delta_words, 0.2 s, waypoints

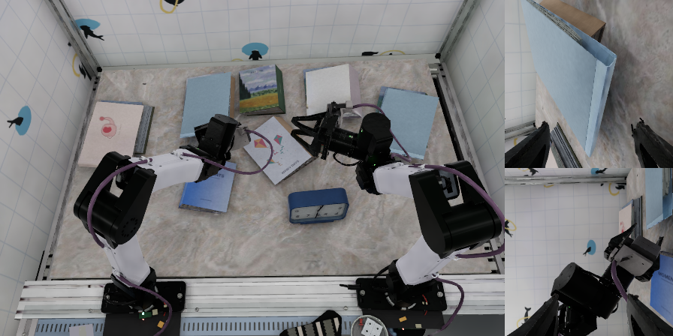R 66 741 521, -91 2 41, 1 100 -2, 48. L -157 866 591, -14 60 79, 25 79 -56, 59. Camera 943, -5 87 49, 100 5 0

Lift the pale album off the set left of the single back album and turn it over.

R right 0 tipaway 0 L left 1 up 5 away 5 tipaway 2 ccw 1 open 1
